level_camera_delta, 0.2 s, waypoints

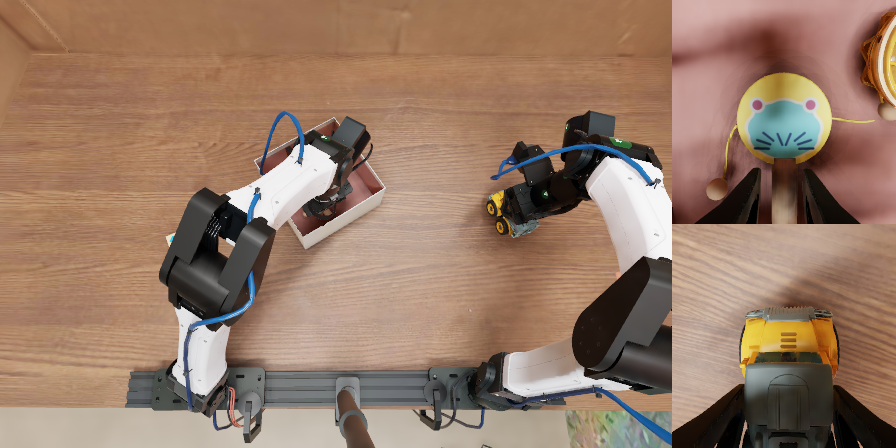R 361 699 263, -7 99 10, 96 3 29, 51. L -23 766 303, -10 99 13, 84 2 55, 25. Camera 791, 2 95 31, 100 -2 0

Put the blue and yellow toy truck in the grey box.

R484466513506507498483 L501500500500500500501
